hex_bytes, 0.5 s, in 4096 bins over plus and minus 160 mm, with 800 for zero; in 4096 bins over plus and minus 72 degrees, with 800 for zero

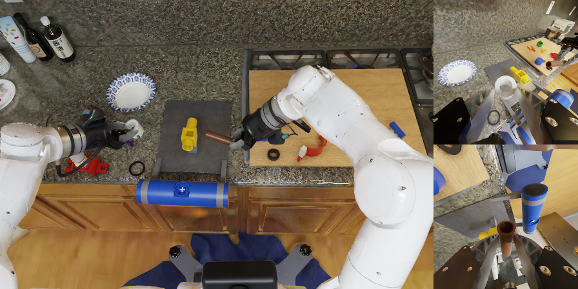R -7 836 473, -63 77 0, -30 -24 -92, 24. L -300 796 506, 53 63 57, 79 -12 -60, 42. Camera 1031, -6 87 49, 100 7 0

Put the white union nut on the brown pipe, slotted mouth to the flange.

73090185579680D76FFFF8419C08F36CB8A263CFFF
